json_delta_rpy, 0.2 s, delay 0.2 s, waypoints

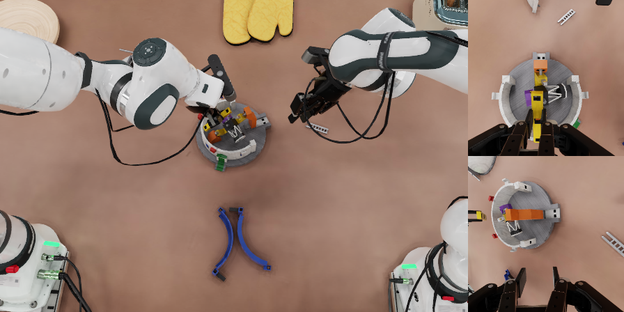R 361 -166 162, -23 46 -86, 34 -79 -52, 42. L 366 50 140, 12 -34 -93, -90 -42 4, 16. Camera -143 -27 1090, 38 3 -92, 6 -100 0

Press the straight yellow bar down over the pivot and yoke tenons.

{"right": {"position": {"x": 0.1, "y": 1.2, "z": 0.0}, "rotation": {"roll": 0.1, "pitch": 0.1, "yaw": 0.1}, "grip": 0.48}, "left": {"position": {"x": -4.3, "y": -4.5, "z": -2.4}, "rotation": {"roll": 2.0, "pitch": -3.3, "yaw": 2.7}, "grip": 0.00}}
